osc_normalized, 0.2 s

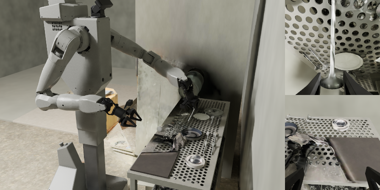R 438 -253 172, 92 -2 -39, -2 -100 0, 89. L 717 160 130, 29 29 -91, -86 50 -11, 31. Base. Head 0 52. Camera 891 -1571 849, -29 90 -34, 95 30 0

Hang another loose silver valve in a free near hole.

[0.000, 0.000, 0.000, 0.000, 0.000, 0.000, -0.98, 0.002, -0.053, 0.022, 0.149, -0.082, -0.132, 1.00, 0.000, 0.000, 0.000, 0.000, 0.000]
